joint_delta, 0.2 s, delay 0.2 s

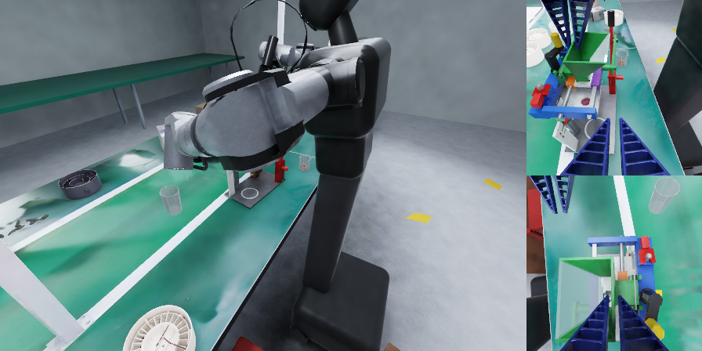R joints -82 -47 54 -124 -83 74 -77, 286 56 283, 6 52 -85, 99 -14 -1, 13. L joints 5 93 -11 -112 -28 -63 15, 229 197 264, -8 -89 -45, -100 9 1, 13. Camera -163 769 644, 41 -72 -56, -87 -50 0

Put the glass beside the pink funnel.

R485464462483449518494499 L498435503570514545530517
